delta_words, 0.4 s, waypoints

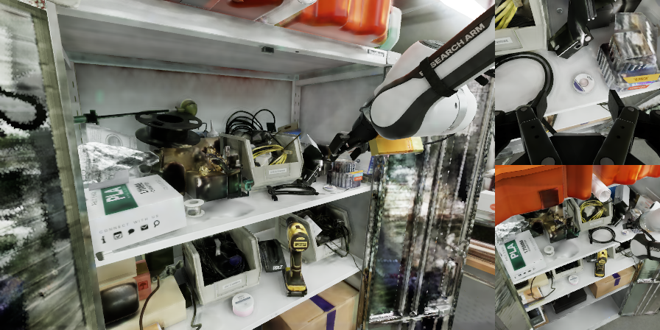R 281 131 700, -20 72 66, 95 -1 30, 70. Camera 572, 0 21 98, 100 0 0

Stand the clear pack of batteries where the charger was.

R right 77 up 1 away 45 tipaway 1 cw 3 tipleft 1 open 1
